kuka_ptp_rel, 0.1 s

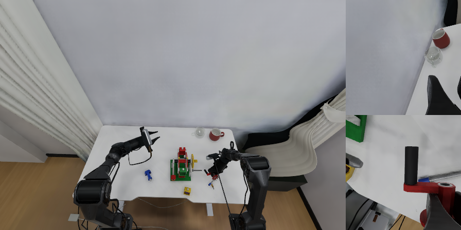R joints 4 121 -58 19 43 -30, 286 -233 97, -21 20 -96, 32 -91 -26, 19. L joints 3 93 -53 81 -52 -21, 406 143 382, 58 -77 -27, -75 -38 -54, 24. Camera -63 62 1103, 66 -1 -75, 1 -100 2

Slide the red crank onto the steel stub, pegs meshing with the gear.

R: PTP_REL {A1 -0.20, A2 -1.81, A3 1.52, A4 1.07, A5 -1.93, A6 2.35}
R: GRIP(0.0)
L: GRIP(24.6)
